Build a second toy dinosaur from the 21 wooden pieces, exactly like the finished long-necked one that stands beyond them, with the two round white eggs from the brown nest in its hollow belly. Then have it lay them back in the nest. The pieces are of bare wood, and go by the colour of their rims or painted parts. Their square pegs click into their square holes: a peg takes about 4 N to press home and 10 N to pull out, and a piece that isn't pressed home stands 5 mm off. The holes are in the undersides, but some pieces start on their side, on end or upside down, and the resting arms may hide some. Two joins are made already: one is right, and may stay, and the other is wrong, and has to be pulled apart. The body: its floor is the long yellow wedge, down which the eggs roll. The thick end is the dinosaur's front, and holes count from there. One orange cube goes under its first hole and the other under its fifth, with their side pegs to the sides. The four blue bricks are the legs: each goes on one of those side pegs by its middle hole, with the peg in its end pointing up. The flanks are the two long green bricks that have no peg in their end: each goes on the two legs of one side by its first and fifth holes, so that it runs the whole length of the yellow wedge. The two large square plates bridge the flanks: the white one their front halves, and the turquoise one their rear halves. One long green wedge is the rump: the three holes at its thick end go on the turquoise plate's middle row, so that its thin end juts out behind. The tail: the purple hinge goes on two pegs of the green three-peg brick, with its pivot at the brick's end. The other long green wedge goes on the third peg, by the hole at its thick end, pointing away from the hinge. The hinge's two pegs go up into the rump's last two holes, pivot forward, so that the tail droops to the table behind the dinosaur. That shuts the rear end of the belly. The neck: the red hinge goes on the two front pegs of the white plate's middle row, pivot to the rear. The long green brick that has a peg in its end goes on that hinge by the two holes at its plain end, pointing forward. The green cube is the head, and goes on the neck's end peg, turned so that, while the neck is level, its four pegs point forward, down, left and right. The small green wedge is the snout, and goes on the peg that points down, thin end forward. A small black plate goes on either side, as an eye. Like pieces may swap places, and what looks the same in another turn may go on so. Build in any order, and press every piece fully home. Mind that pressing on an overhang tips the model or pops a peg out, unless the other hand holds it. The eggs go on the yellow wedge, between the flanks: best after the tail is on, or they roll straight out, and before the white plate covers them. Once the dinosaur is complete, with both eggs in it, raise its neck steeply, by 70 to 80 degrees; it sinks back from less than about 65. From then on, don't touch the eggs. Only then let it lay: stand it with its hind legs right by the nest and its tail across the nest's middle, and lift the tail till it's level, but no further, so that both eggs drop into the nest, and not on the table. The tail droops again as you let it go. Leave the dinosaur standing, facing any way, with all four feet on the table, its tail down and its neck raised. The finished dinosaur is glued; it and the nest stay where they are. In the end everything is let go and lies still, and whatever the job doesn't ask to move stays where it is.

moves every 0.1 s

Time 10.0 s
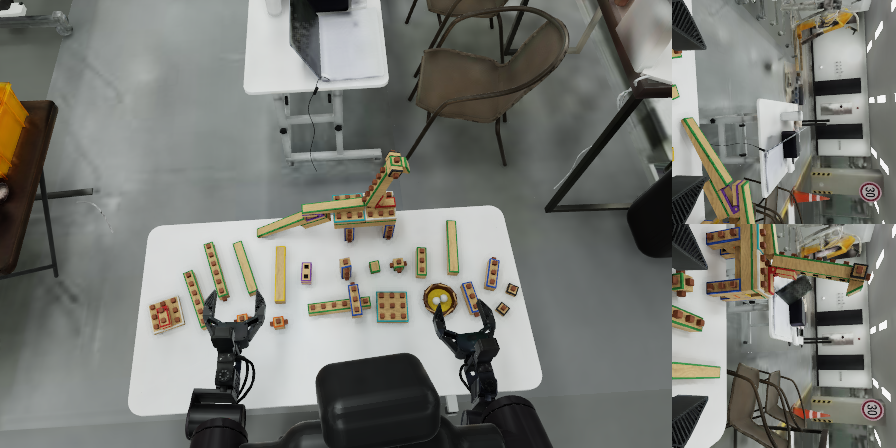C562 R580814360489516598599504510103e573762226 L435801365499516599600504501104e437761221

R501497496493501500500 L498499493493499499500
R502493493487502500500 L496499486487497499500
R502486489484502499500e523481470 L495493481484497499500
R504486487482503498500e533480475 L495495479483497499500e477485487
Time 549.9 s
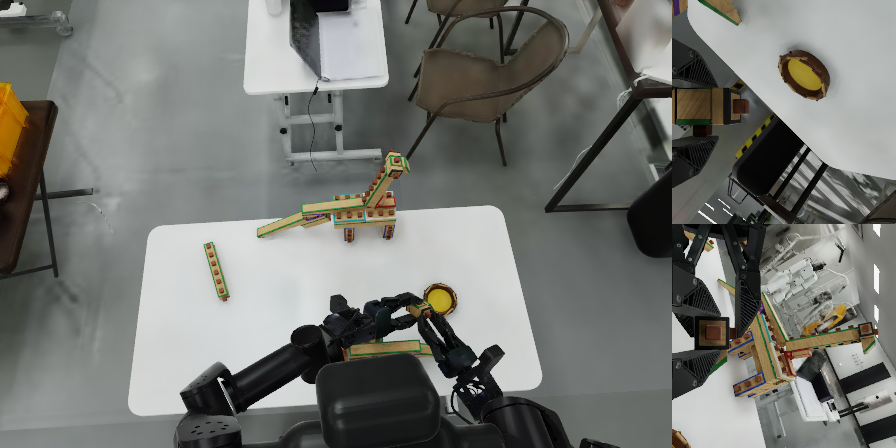C562 R558813346454515588582544536031e620747246 L556816351584543534508429570043e436761281

R500500498 L509493492500502498490
R502497496500500499490 L508494492
R505494493500501498490 L508494492
R506493492 L507495493
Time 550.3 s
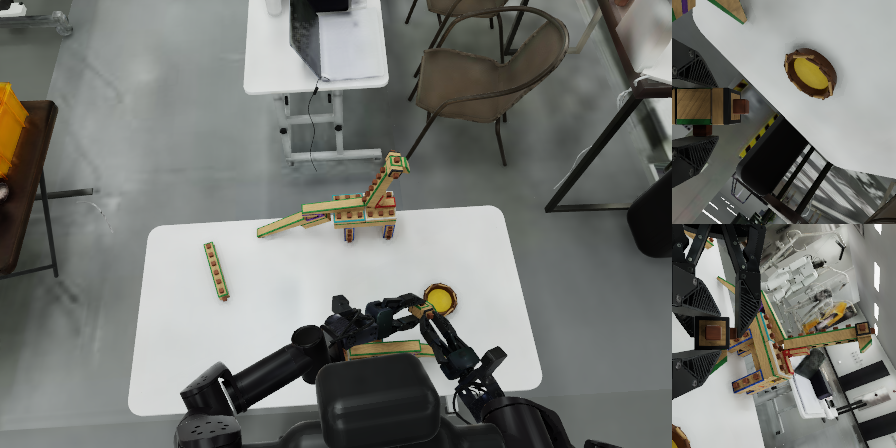C562 R559812345455516588583543535031e621745245 L558814350585542533508429570043e436761280

R506493493499501498490 L504498496
R504496495 L502500498
R501498497 L500502500
L498503501
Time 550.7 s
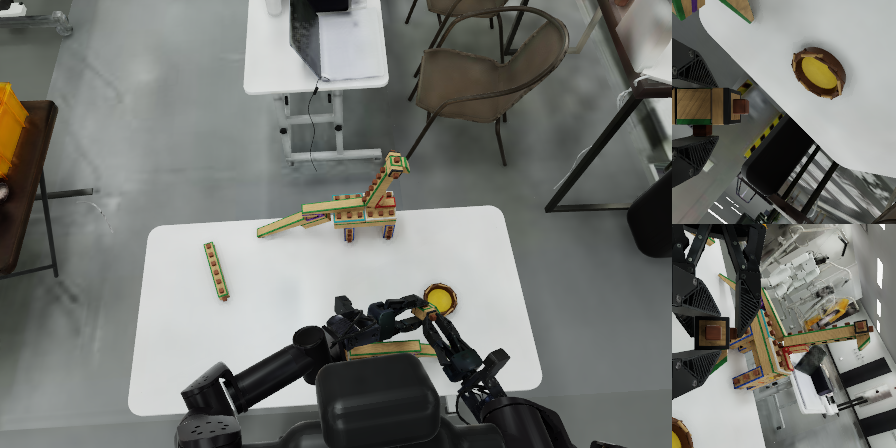C562 R561811343456517588584542534031e623743245 L559813349586541532508429570043e436761280

L498503501
L498503501
L498503501
L498503502
L498503502
L498503502
L498502502
L498503502
R501499501 L498502502
R502499502 L498502502
R501500502500500500518 L498503502
R501500501500501500518 L497503502
R501500501501501500516 L497502502
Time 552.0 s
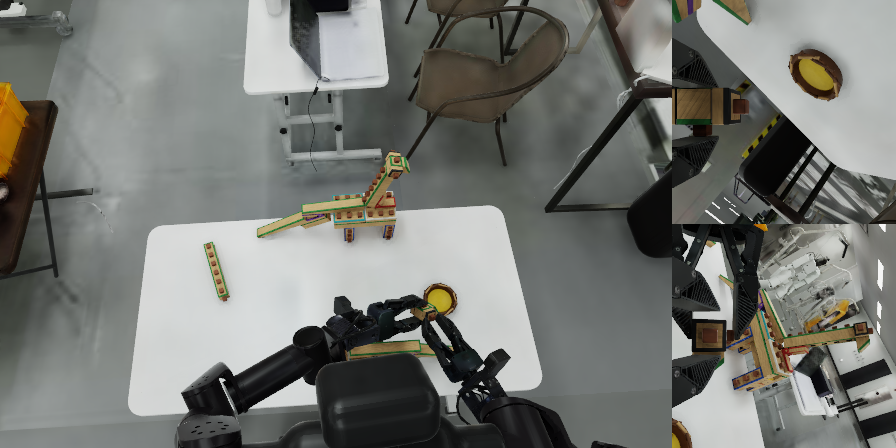C562 R561810343456517588584541534043e623743245 L558814349585541532508429570043e437762280

R503501502500501500507 L500499500
R503502502
R503502502
R503502502
R503502502
R506499487500498501500 L492502504501503498490
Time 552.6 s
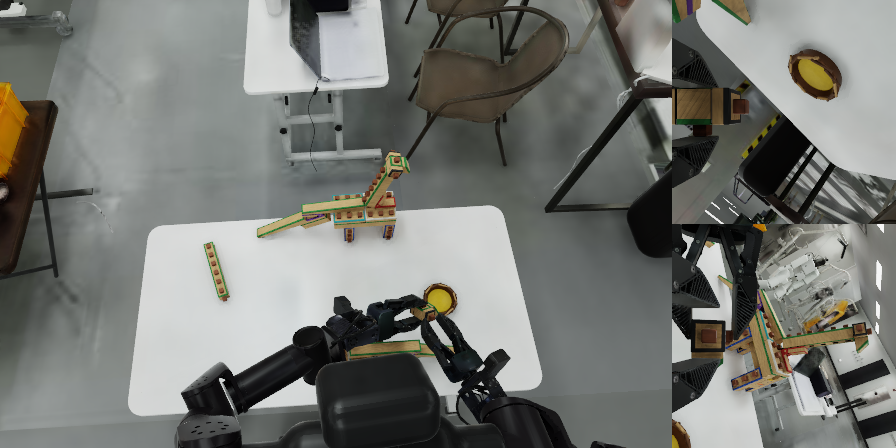C562 R561810342455516588584542535047e624743244 L559814349586540531508429570043e436761281

R510496473501495502500 L484505508502505497490
R510500476500497500500 L482508512
R502502482500493501540 L487493498503507498490
R494498483503487504540 L492478481504513494490
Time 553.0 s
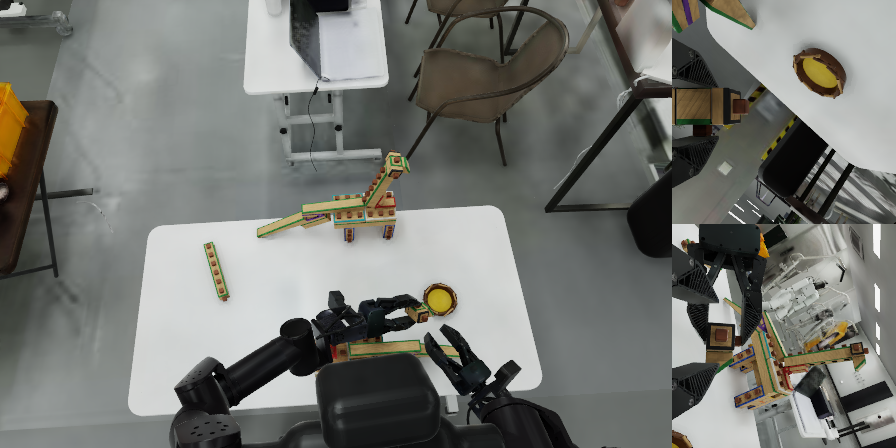C562 R561807333445511583578543546064e626740243 L554812348591535523511426566043e433759283

R499501490502491502540 L490486489503508496490
R498501493502491501530 L491487486503509496490
R492497490503486503518 L492480476504513495490
R497500495502491502510 L492486486503509497490
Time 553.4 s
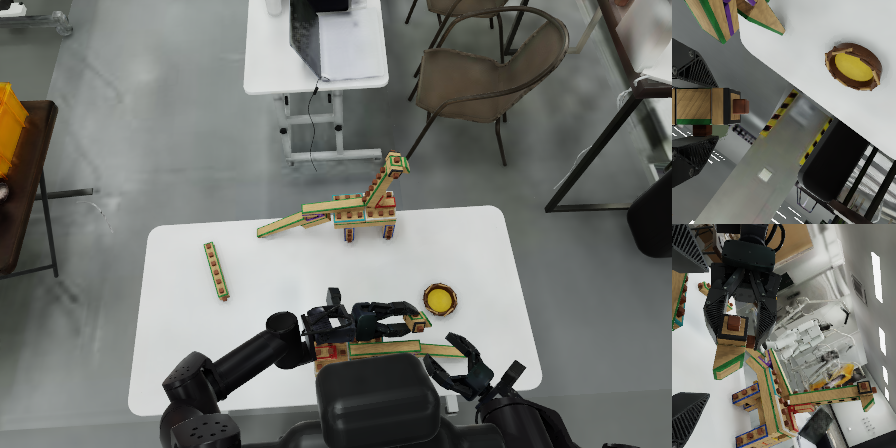C562 R558806328432506573567544559100e626739244 L551806341595529512516422561043e428756285

R497500495502491502500 L493489485504509496490
R492498490503486504500 L493488476505513494490
R491498489504484504500 L489492473505515494490
R490497490505485504500 L489494475505515494490
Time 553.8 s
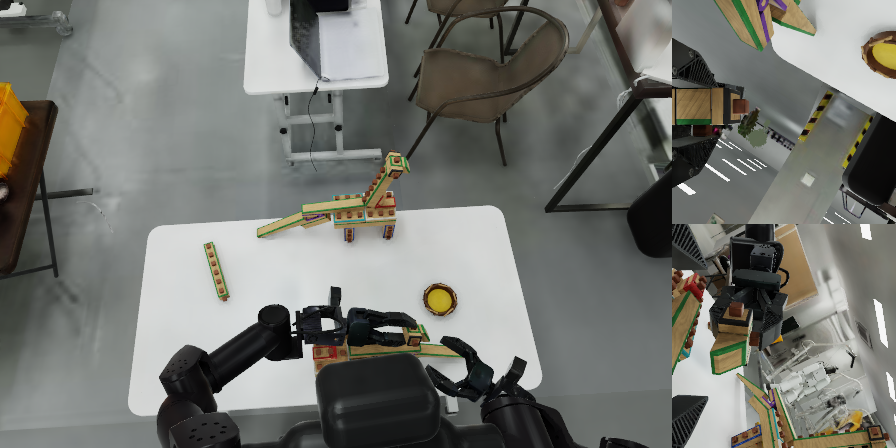C562 R554804322417498556549544575103e626741247 L548801330598519494520416551043e427754288

R495499497502492502500 L494498487503509496490
R496499498502493502500 L496498488503508497490
R495498494502490503500 L495498483504510496490e510500506
R495499496502491503500 L495499484503509496490e512500507
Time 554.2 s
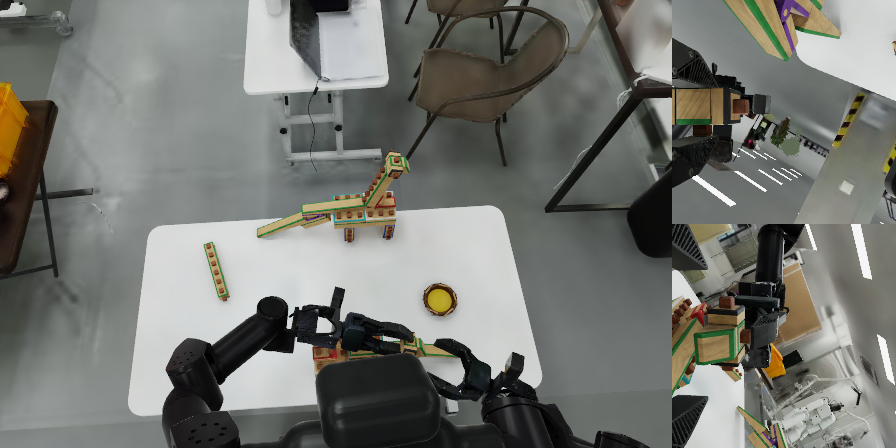C562 R551803318410492543536543583103e624743249 L545800323597515481522413544043e430753292

R498500500502495501500 L498498494501504497490
R498500501501497501500 L498500494501504498490
R497500499501496501500 L498500491502505498490
R497500499501496501500 L498500492502505498490
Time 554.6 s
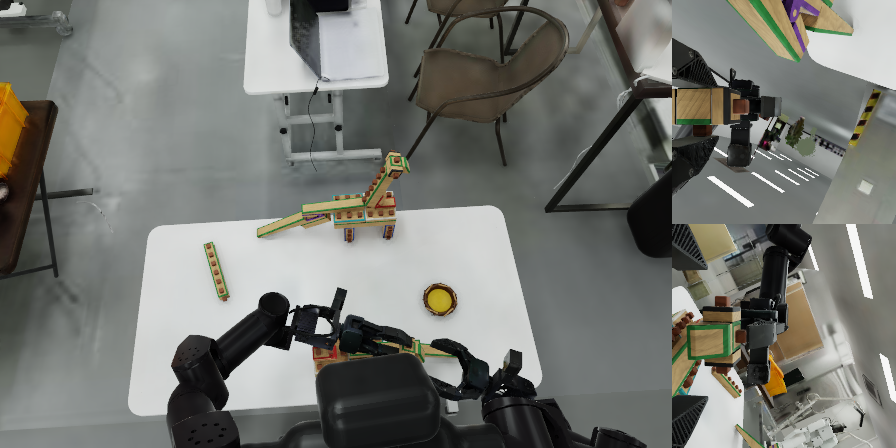C562 R549802317407490536529542586103e623744251 L544800319596512476521411541043e433752294

R499500500501496501500 L498499493501504498490
R498500499501496501500 L498500494501504498490
R498500500501497501500 L498500493501504498490
R498500500500497502500 L499500494502504499490
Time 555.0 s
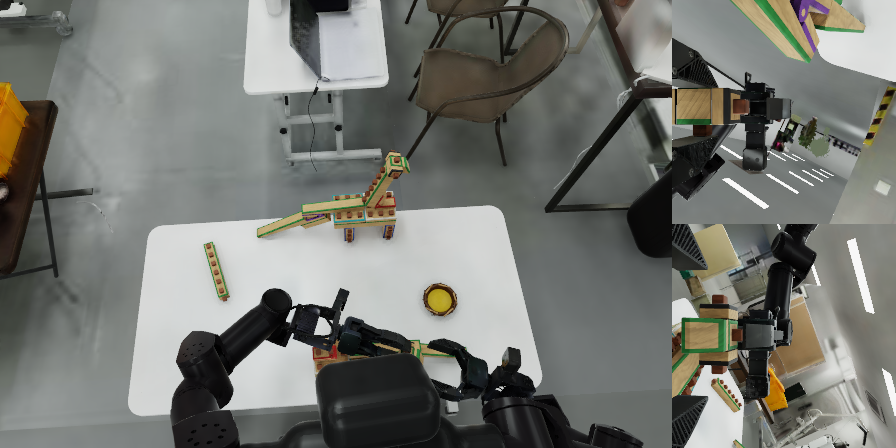C562 R548802315405488529522540589103e622745252 L544800317595510470521410538043e435752296

L499500496
R501501503
R501501503
R501501503
R501501503
R501501503
R501501503
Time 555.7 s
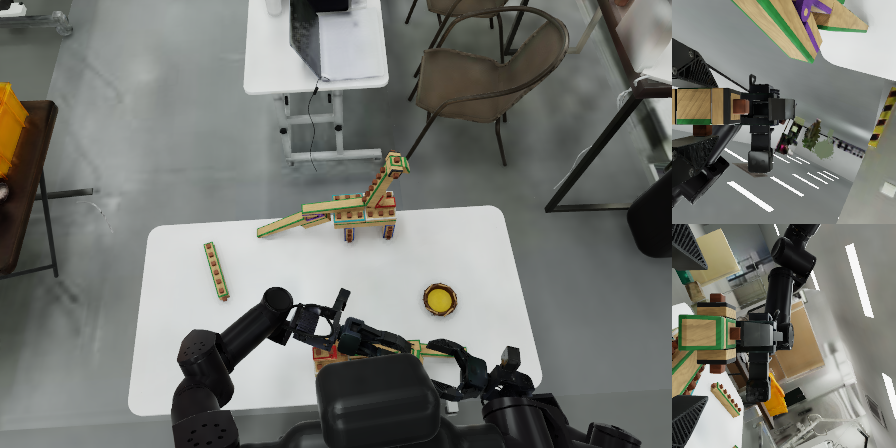C562 R548802315405487528521541589103e622746253 L543800316595510469522409537043e435752296

R501501502
hold
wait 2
R490499503501500499500
R483498504
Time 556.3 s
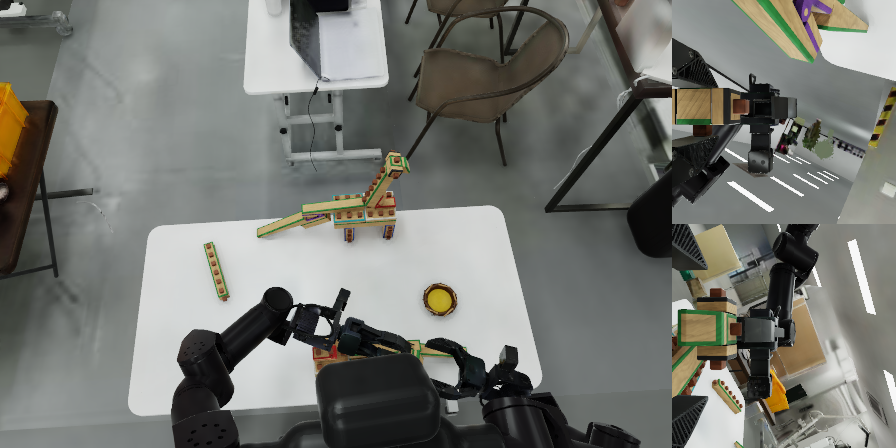C562 R546802316405488529522540589103e622746253 L543800316595510469522409536043e435752296

R481496503501499499500
R484497503
R489497502
R492498502
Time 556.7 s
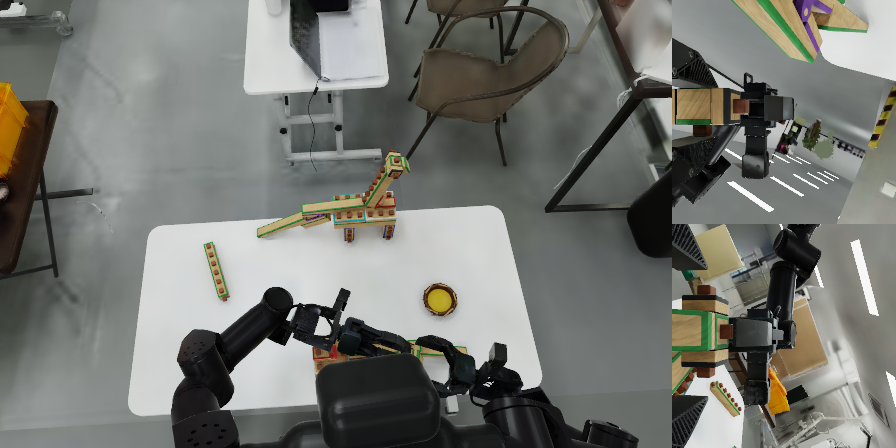C562 R541801317405489529522540589103e622746254 L543800316595510469522409536043e435752296

R492499502
R491498502
R491498502
R492498501
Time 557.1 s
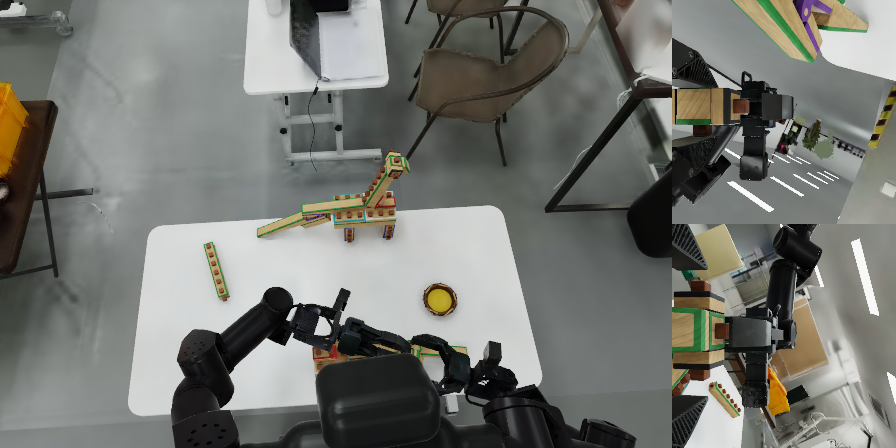C562 R538801318405489529522540589103e621747254 L543800316595510469522409537043e435752296

R493498501
R496498500500499500460
R498499500500499500460
R499499500501500500460
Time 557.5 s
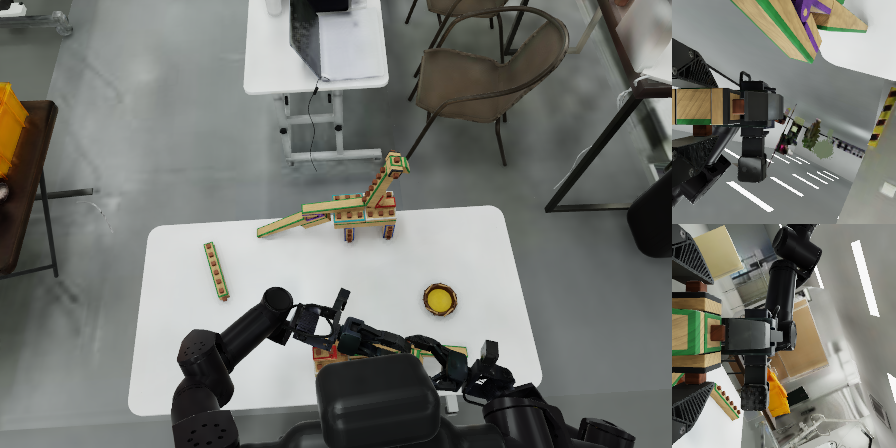C562 R536801318405489528522540589085e621747255 L543800316595510469522409536043e435752296

R500500500501500500460
R500500500500500500460
R500499500500500500460
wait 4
L500500499500500499517
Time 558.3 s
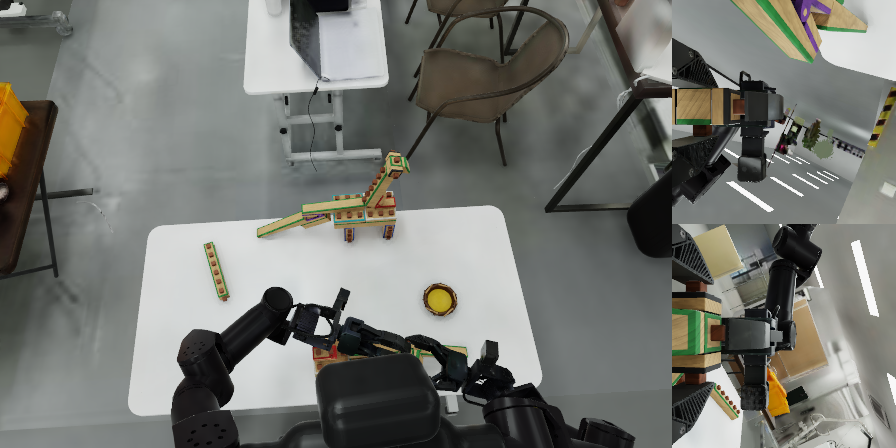C562 R536801318405489528522540589085e621747255 L543800316595510469522409536043e435752296

L500500499500500499517
L501500499499500500516
L500502501500500501507
L499503501
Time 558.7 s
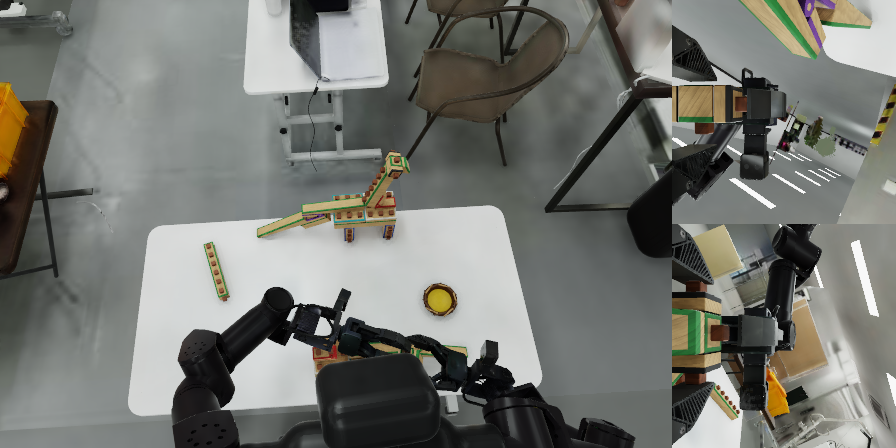C562 R536801318405489528522540589085e621747255 L544799315595509469521409537058e436752296

L499503501
L499503502
L499503502
L485501507
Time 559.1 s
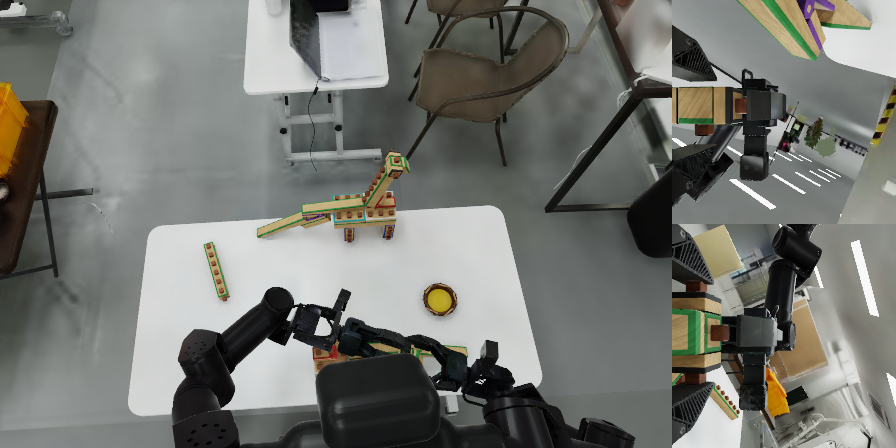C562 R536801318405489528522540589085e621747255 L543799315594508468520409537058e435751297

L472499512
L468502516
L468504518503497505500
L467506519505496509500
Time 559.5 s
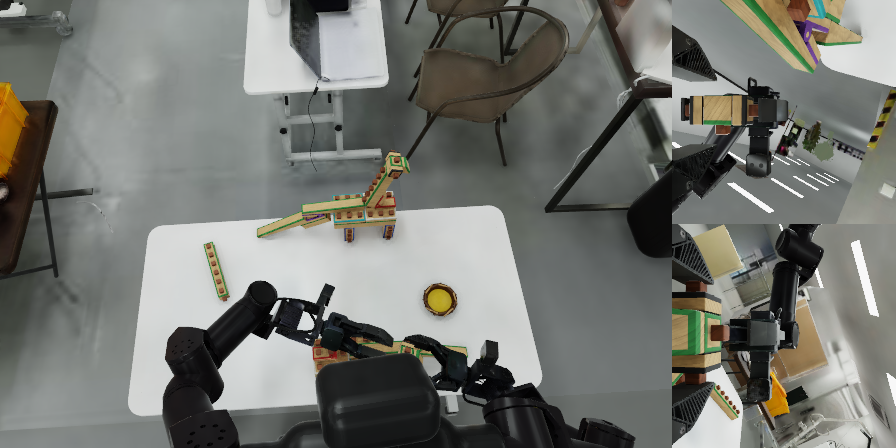C562 R536801318405489528522540589085e621747255 L531800320594513469524410536058e429748297

L464507520505496510500
L476504514504497507500
L477505515505497508500
L472507517505496510500
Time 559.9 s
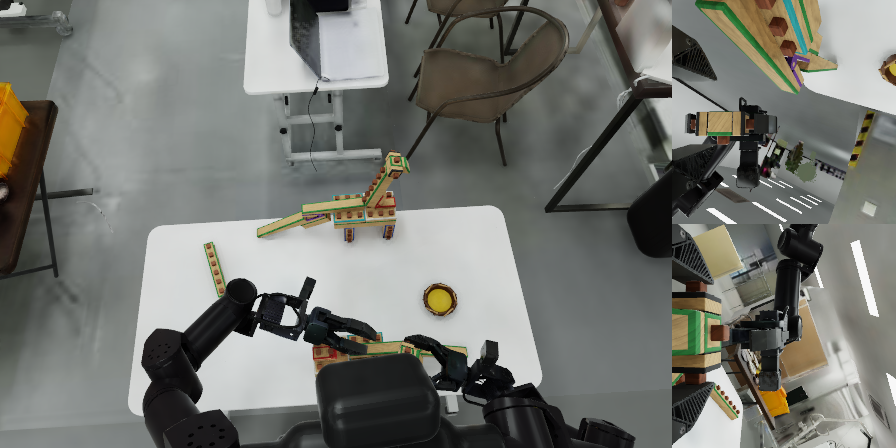C562 R536801318405489528522540589085e621747255 L521802324593526474533411532058e419745295

L467508520506495511500
L467508520506495512500
L466508520507495512500
L468507519506496511500
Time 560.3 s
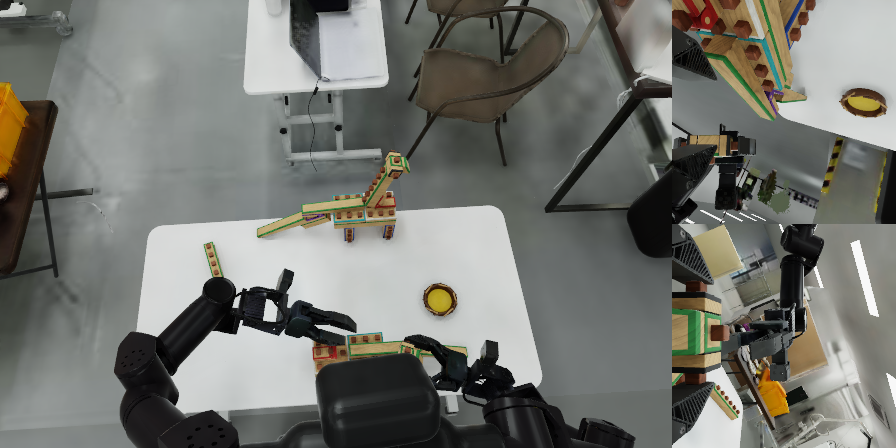C562 R536801318405489528522540589085e621747255 L510805330590540481544415528058e411740292

L468507519506496512500
L467507520507495512500
L468506519506495511500
L467507519506496511500
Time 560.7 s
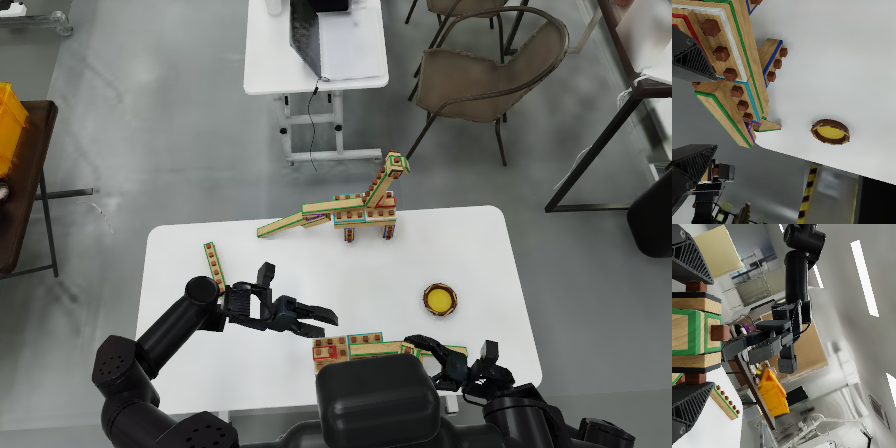C562 R536801318405489528522540589085e621747255 L496808337582557490557422525058e403735288

L467507520507496512500
L468507520506495512500
L468508519506495511500
L467509519506496512500
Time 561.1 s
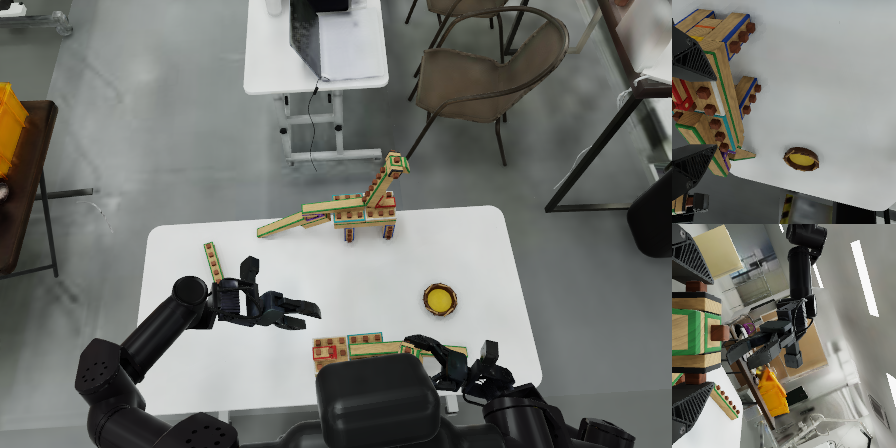C562 R536801318405489528522540589085e621747255 L485811342573568498567429523058e399731285

L467509519506496512500
L468509520507496511500
L466511519507495512500
L468510518506495511500
